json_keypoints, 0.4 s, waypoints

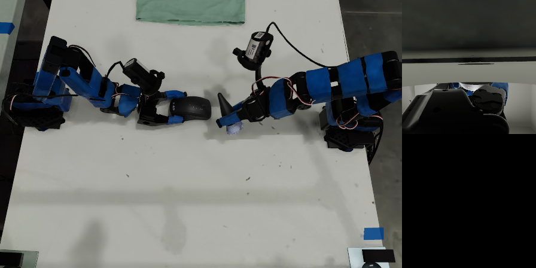R -21 -72 76, -5 71 -71, 75 -45 -50, 35. L 3 34 20, -2 -94 -33, 100 -2 2, 49. Camera -276 -16 657, 34 0 -94, 7 -100 3
{"right": {"points": [-15.6, -157.2, 160.9, -41.8, -60.1, 89.9, -0.8, -84.7, 62.6]}, "left": {"points": [5.5, 147.0, 58.7, 38.1, 32.8, 20.1, -31.2, 34.4, 18.9]}}

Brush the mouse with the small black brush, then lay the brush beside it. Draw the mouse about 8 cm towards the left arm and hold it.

{"right": {"points": [12.2, -170.8, 152.4, 4.6, -68.7, 86.8, 42.0, -78.2, 79.4]}, "left": {"points": [5.5, 147.0, 58.6, 30.4, 32.9, 20.0, -23.5, 34.2, 19.1]}}
